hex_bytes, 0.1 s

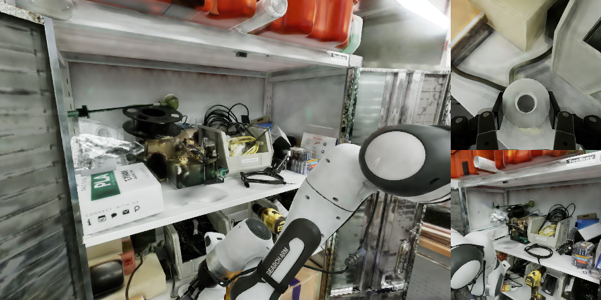R -112 573 557, -58 79 21, 35 1 94, 51. Camera 275, 0 22 98, 100 -1 0

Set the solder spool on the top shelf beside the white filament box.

8037F97C8800800800DF7
